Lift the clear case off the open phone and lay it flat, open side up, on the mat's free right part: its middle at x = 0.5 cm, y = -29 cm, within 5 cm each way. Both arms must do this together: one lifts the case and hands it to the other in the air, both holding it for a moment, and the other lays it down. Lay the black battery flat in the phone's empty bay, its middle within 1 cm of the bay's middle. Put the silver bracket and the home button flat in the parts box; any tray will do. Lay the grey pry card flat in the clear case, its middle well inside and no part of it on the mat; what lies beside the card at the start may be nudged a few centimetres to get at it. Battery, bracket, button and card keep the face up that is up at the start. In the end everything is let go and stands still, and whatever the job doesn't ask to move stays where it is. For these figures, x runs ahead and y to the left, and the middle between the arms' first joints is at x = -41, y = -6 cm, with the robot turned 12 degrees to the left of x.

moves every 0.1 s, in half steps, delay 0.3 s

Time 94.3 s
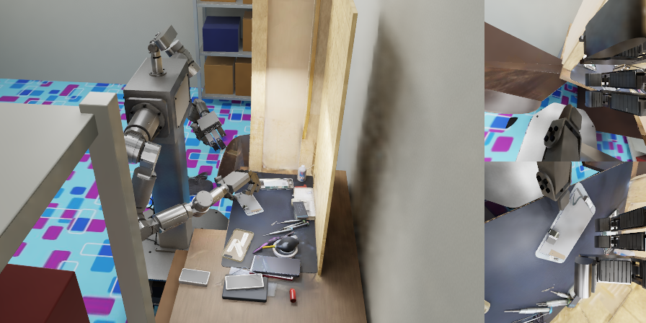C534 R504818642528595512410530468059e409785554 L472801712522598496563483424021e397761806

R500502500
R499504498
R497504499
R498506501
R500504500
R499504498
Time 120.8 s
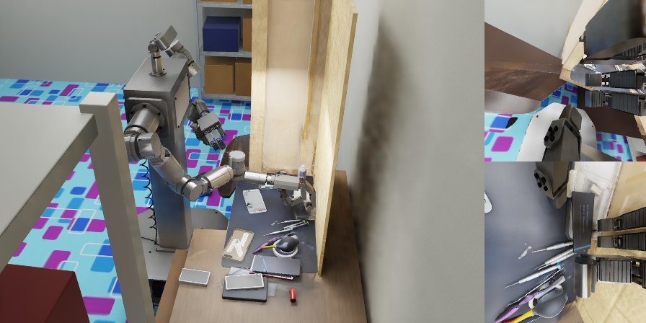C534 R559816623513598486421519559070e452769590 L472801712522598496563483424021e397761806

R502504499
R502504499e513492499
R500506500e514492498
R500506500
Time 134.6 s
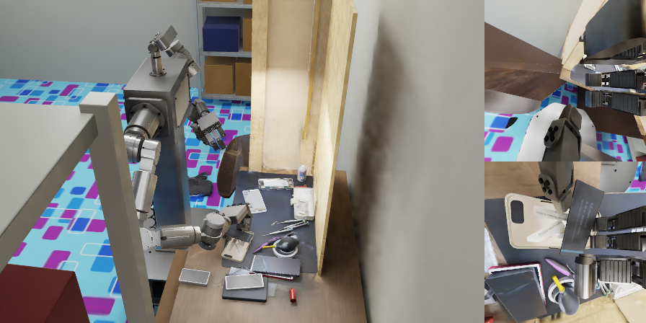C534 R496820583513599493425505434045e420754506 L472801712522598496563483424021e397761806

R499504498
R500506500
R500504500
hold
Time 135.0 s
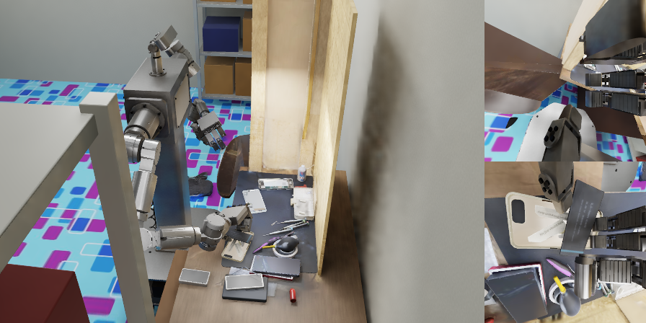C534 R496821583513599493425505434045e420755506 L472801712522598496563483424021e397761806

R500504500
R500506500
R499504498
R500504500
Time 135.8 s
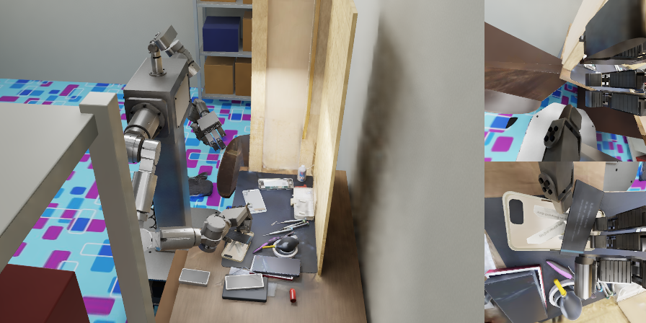C534 R496822583513599493425505434045e420756507 L472801712522598496563483424021e397761806

hold
hold
R500500500
R497498499
R497496497
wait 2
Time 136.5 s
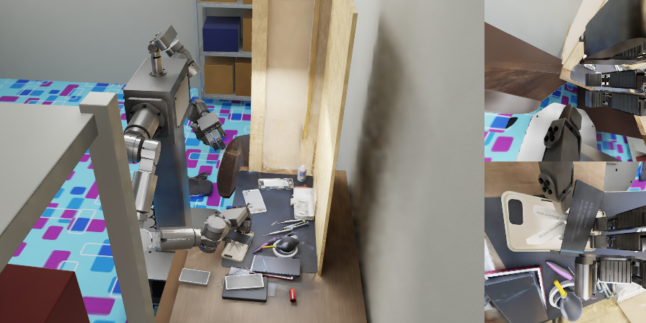C534 R496823583512599493425505434045e420756507 L472801712522598496563483424021e397761806

hold
hold
R500500500500500500514
hold
R500498500500500500512
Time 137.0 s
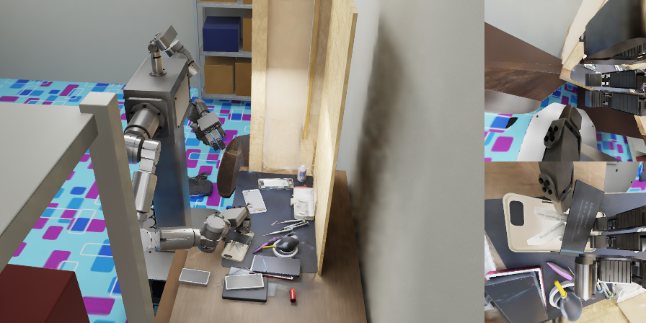C534 R495823583513599493425505434045e419756507 L472801712522598496563483424021e397761806

hold
R500494500500500500511
R500490500500500500514
R501478497500504500516
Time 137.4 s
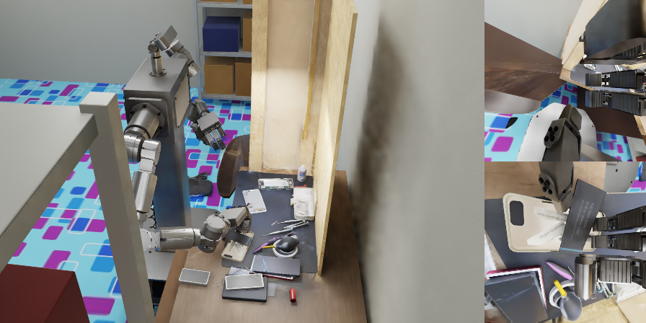C534 R495822583513599493425505434046e419756507 L472801712522598496563483424021e397761806

R503468497500510500513
R502472490500520500514
R504480485502530499511
R503484483502534499514
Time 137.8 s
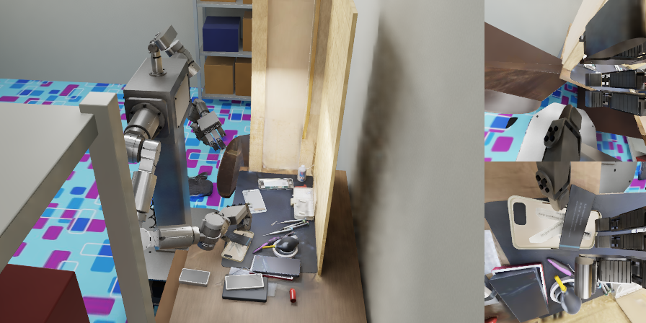C534 R496819582513599493423505436063e418754506 L472801712522598496563483424021e397761806

R502484484501534502511
R503484483501534502514
R503484483502536499511
R501488487502534499513
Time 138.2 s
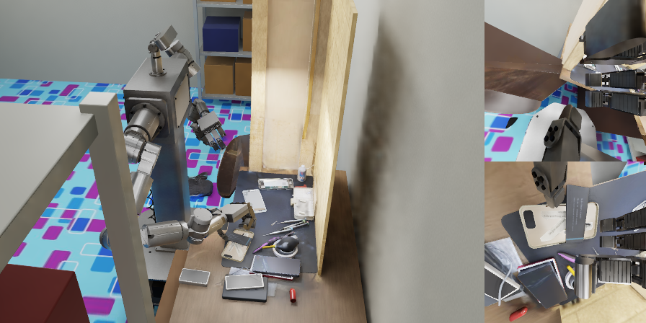C534 R497814580512599491413506452079e411751504 L472801712522598496563483424021e397761806

R498492490500534500510
R496500495500534500509
R492506501503534501506
R493508503503536501507
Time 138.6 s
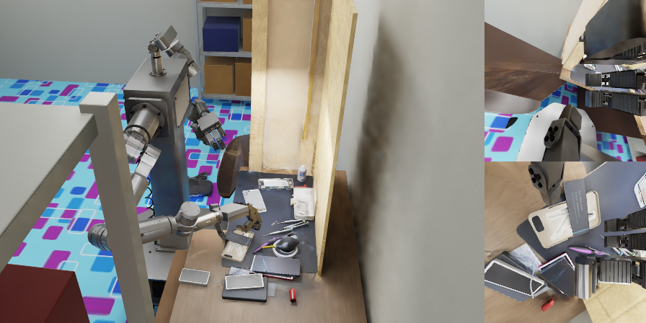C534 R498811576509599489403506476096e403752504 L472801712522598496563483424021e397761806

R493508503502532499506
R497504503502520499500
R497502503503520501506
R495504502502522499506
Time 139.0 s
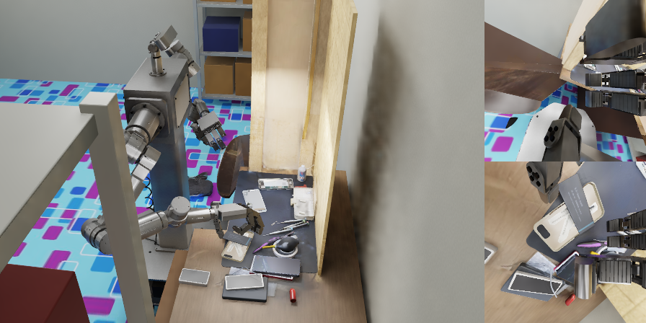C534 R497812575506599487400507503105e394760512 L472801712522598496563483424021e397761806

R495506502502522499500
R496504502502520499506
R496502502502518499506
R496502502502516499500
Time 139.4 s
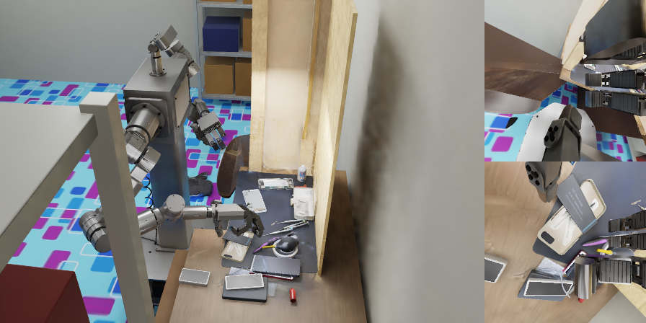C534 R496813575504599487403507521110e386769525 L472801712522598496563483424021e397761806

R497502503502516499500
R498502501500512500500
R498502501501512502506e492510532
R498502501502514499506
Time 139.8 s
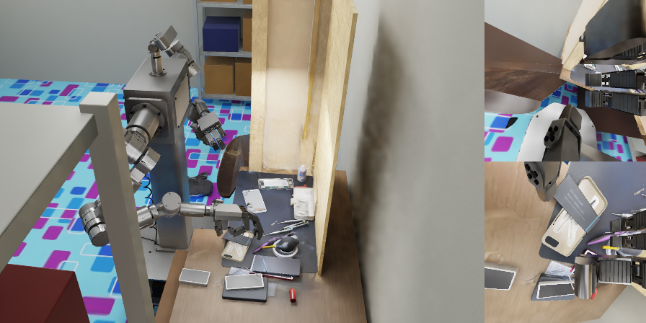C534 R495814576503599487406507534115e381773538 L472801712522598496563483424021e397761806

R498502501502514499500
R496504502500514500500
R496504502500514500500
R498502501502514499505
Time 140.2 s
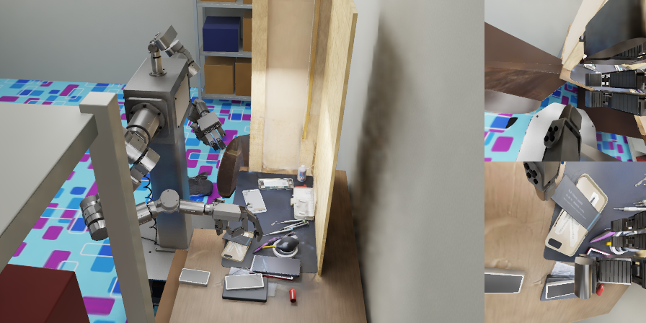C534 R495814575502599487410507542118e378776546 L472801712522598496563483424021e397761806

R498502501502514499505
R496504502500514500500
R498502501500508500500
hold
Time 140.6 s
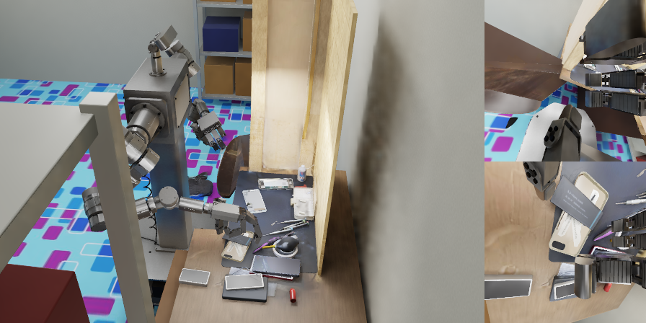C534 R494815576501599488415507553121e375777559 L472801712522598496563483424021e397761806

hold
hold
R500502500
R498502501
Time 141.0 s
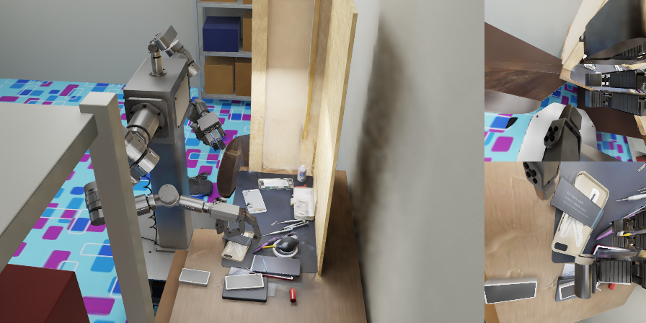C534 R494815576500599488418507557121e374777566 L472801712522598496563483424021e397761806

R498504501
R498504501
R498504501
R499504503
R499504503
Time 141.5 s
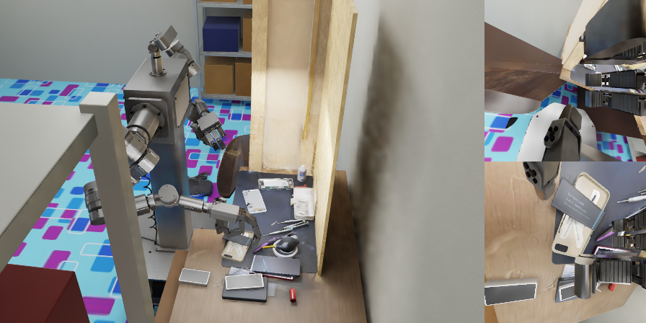C534 R493816577500599488418507556121e373777566 L472801712522598496563483424021e397761806

R498504501
R498504501
R499504503
R498504501
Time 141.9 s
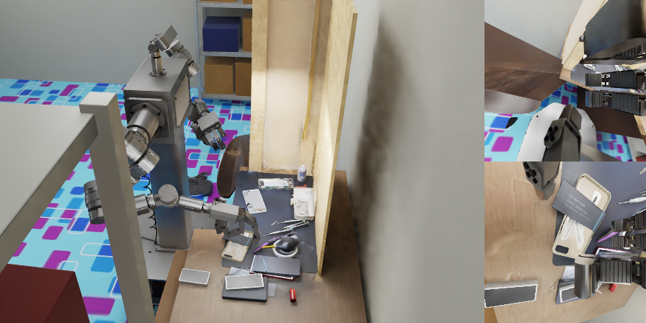C534 R493817577501599488418507556121e373776567 L472801712522598496563483424021e397761806

R498504501
R499504503
R499504503
R498506501
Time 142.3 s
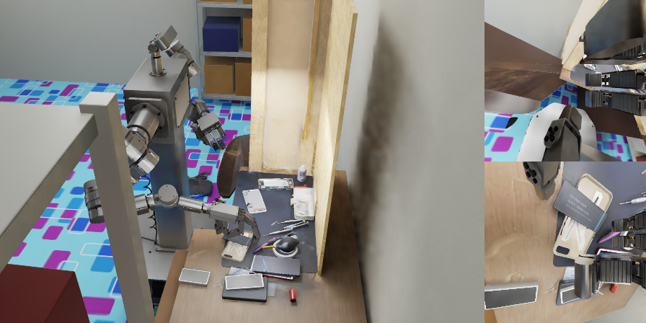C534 R493817577501599488418507556121e372776567 L472801712522598496563483424021e397761806

R498506501
R498504501
R498504501
R498504501
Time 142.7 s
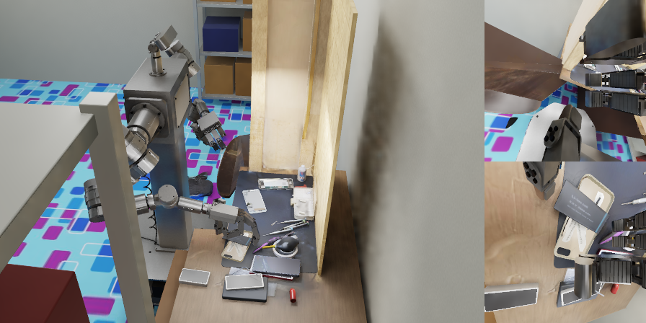C534 R493818578501599488418507556121e372776568 L472801712522598496563483424021e397761806

R500504500
R500504500
R500504500
R500506500
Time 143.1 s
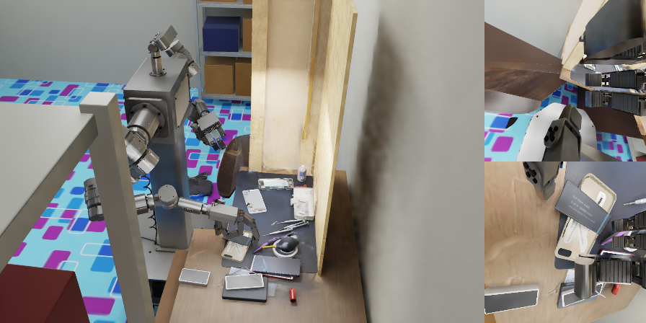C534 R492819578500599488418507556121e372776569 L472801712522598496563483424021e397761806

R500506500
R500504500
R500504500
R500504500
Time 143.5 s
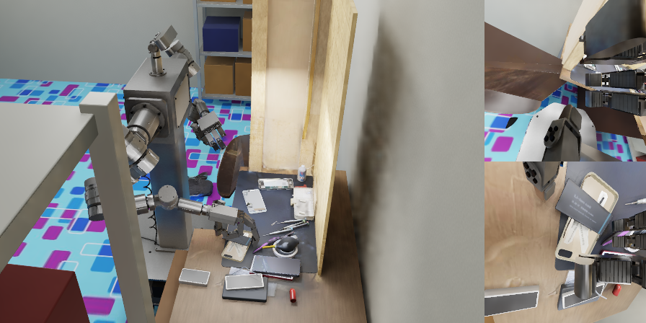C534 R492820578500599488418507556121e372776570 L472801712522598496563483424021e397761806

R500504500
R500506500
R500506500
R500504500
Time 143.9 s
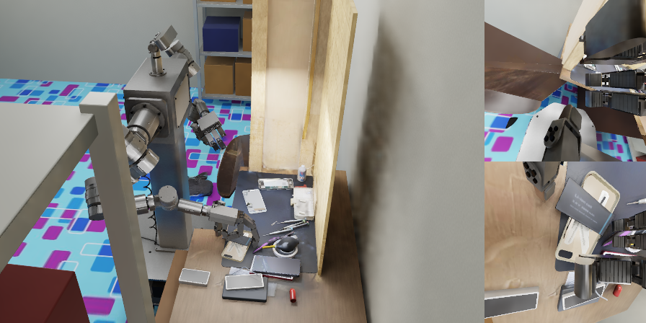C534 R492821578501599488418507556121e372775570 L472801712522598496563483424021e397761806

R500504500
hold
R500504500
R500506500
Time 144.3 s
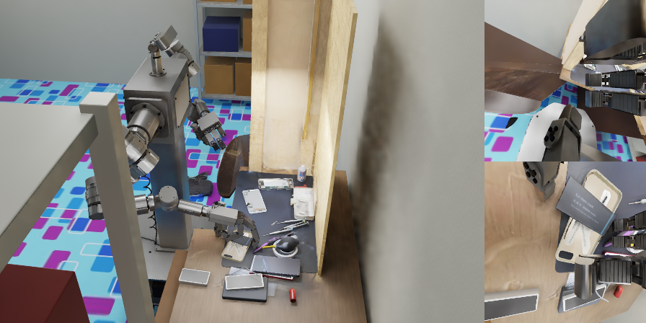C534 R492822578501599488418507556121e372775571 L472801712522598496563483424021e397761806

R500500500
R500500500
R500500500
R498498501
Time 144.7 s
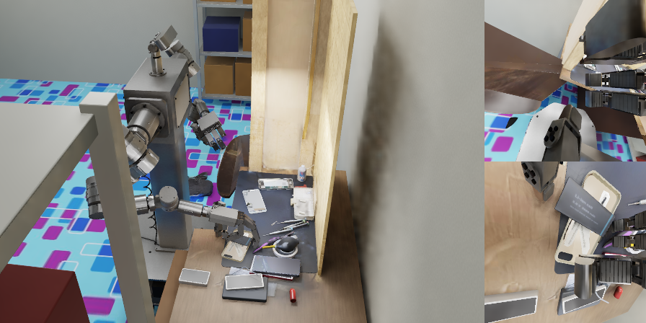C534 R493822579501599489418507556122e372775572 L472801712522598496563483424021e397761806

R497498499
hold
hold
hold
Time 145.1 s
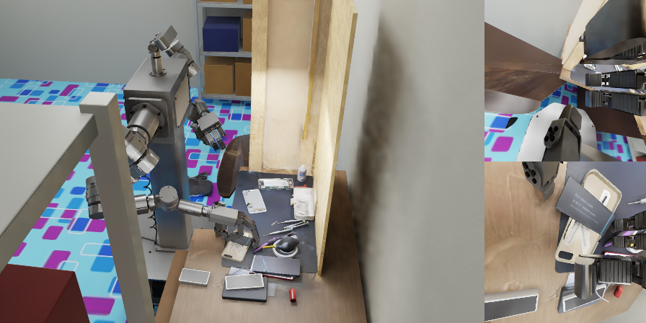C534 R492822578501599488418507557122e372775572 L472801712522598496563483424021e397761806

R500500500500500500493
R500500500500500500493
hold
hold
hold
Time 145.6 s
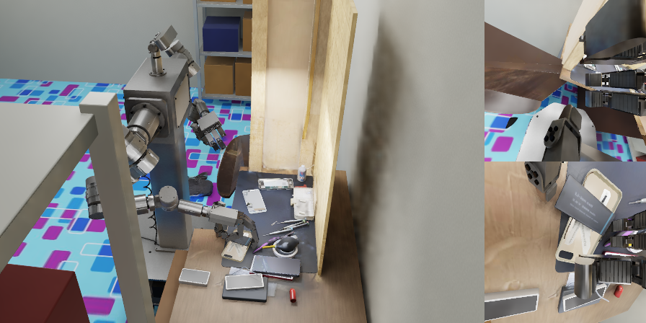C534 R492822578501599488418507557115e371775572 L472801712522598496563483424021e397761806

hold
R500500500500500500494
R500500500500500500494
R500500500500500500496
hold
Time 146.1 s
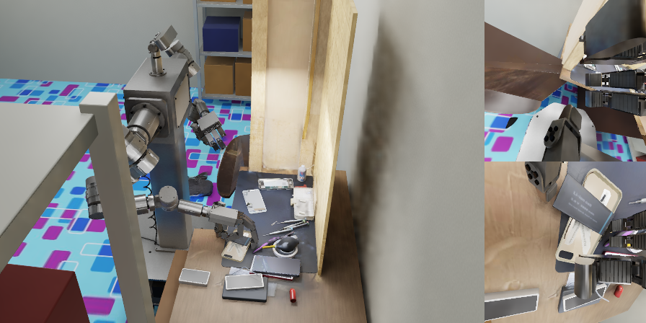C534 R492822578501599488418507557114e371775572 L472801712522598496563483424021e397761806

R500500500500500500507
R500500500500500500508
R500500500500500500506
R500500500500500500505
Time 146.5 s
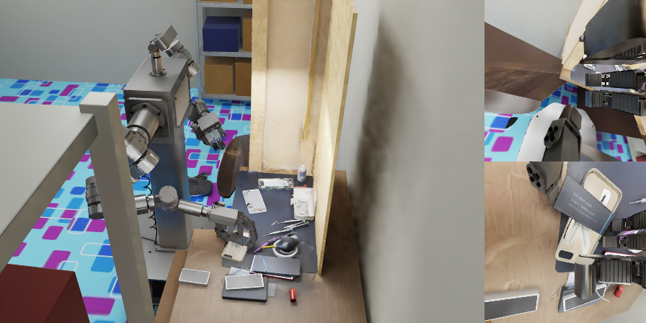C534 R492822578501599488418507557104e371775571 L472801712522598496563483424021e397761806

hold
R500500500500500500505
R500500500500500500505
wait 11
R506490504500498500500
R512480508500496500500
R517482510502494499500
R521486513502492499500
R522488514500490500500
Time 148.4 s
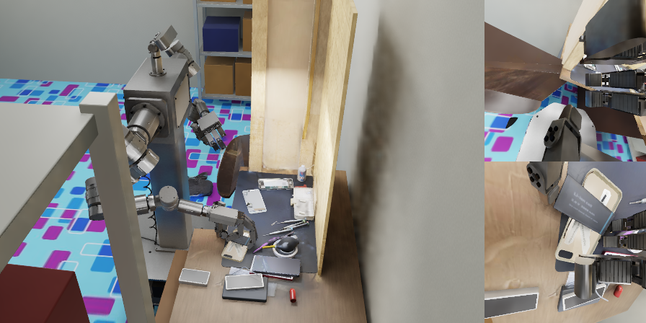C534 R493821578500599488417507556104e372776570 L472801712522598496563483424021e397761806

R521488513500490500500
R521486513500492500500
R517490510
R517492510500494500500
